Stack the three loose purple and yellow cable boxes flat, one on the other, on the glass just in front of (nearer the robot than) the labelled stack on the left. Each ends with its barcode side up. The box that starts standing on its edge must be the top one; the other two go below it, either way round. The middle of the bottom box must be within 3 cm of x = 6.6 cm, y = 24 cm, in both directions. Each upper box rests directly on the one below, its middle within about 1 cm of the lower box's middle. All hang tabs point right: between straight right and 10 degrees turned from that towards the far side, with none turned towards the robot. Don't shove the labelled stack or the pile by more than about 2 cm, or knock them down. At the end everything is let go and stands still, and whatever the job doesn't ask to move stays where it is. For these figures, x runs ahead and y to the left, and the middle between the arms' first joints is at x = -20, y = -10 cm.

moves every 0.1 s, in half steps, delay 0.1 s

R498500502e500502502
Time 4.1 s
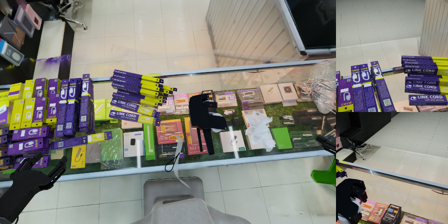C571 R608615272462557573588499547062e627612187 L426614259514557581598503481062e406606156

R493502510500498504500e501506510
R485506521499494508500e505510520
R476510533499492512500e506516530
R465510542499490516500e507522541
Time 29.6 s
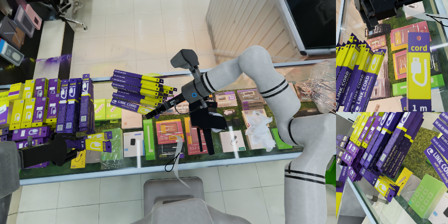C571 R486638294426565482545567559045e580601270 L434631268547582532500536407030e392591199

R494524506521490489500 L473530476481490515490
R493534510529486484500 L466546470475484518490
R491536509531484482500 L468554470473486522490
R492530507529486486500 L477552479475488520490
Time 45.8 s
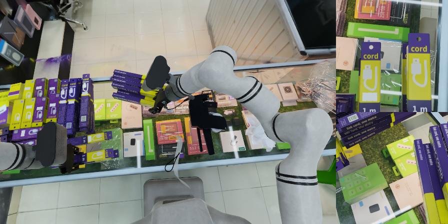C571 R486651307453588509529506595045e567593271 L424653259517598503516500401030e394583209

R498500502508496497500
hold
hold
hold
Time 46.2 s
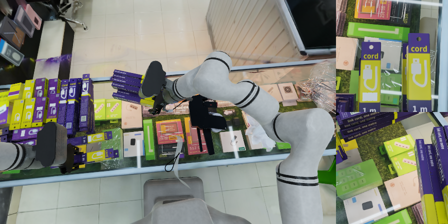C571 R486651307455589512527500596045e567592271 L424653259517598503516500401030e394584209

hold
R490506501506498498500 L500524500
R482516503514498497500 L500548500
R478522499514498497500 L502546498
R482522499514498497500 L502534498
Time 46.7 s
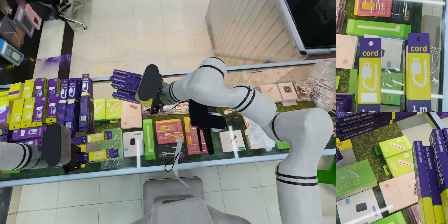C571 R483653308456588518526493596045e567593271 L424659260517599503516500401030e394586209

R486522501512500497500 L502524500
R486522499508498497500 L500522498
R490522499506498496500 L502516498
R490522497506498498500 L502512498
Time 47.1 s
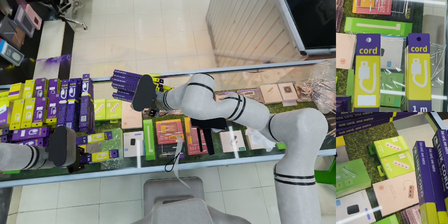C571 R481657309458588525526485595045e566594271 L424664260517598503516500401030e393588208

R492522498 L500506500500500500515
R496524498 L500502500500500500515
R500522498 L500502498500500500511
R500520498
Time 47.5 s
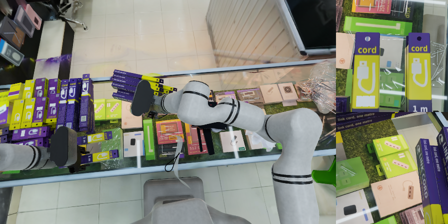C571 R480661309459587527525483595045e565596271 L424665259517598503516500401043e393589208

R497512490 L500486500
R495506480 L500470502
R494504476 L488448501502498498507
R495502478 L478434497504496494507
